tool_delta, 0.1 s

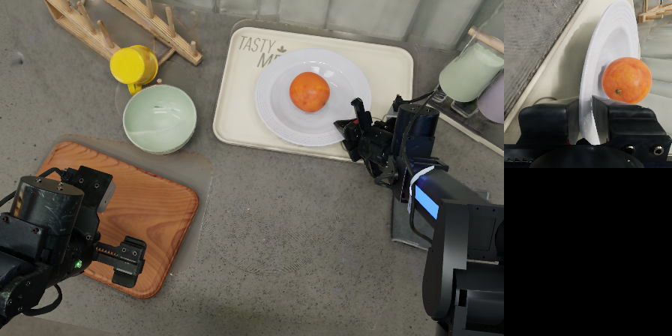R 165 817 402, -49 59 64, -34 -80 49, 7. L -208 648 147, 12 92 37, -95 0 31, 86. Camera 862, 0 93 36, 100 0 0

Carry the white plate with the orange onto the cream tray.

R494491504506498500499 L500500500500500500501
